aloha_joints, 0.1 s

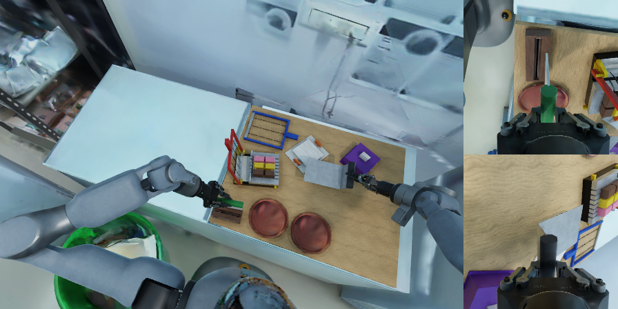R joints -100 -49 31 88 -27 31 35, 568 -264 141, 40 63 -67, -5 74 67, 24. L joints 64 12 -37 -130 118 -31 -48, 312 136 163, 12 -62 -78, 99 14 4, 22. Camera 104 57 1068, 39 14 -91, 33 -95 0
[1.117, 0.205, -0.654, -2.273, 2.052, -0.536, -0.845, 0.21, -1.748, -0.851, 0.537, 1.527, -0.473, 0.538, 0.616, 0.23]

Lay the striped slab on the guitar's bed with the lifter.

[1.052, 0.165, -0.581, -2.268, 2.100, -0.530, -0.891, 0.00, -1.748, -0.851, 0.537, 1.527, -0.473, 0.538, 0.616, 0.00]
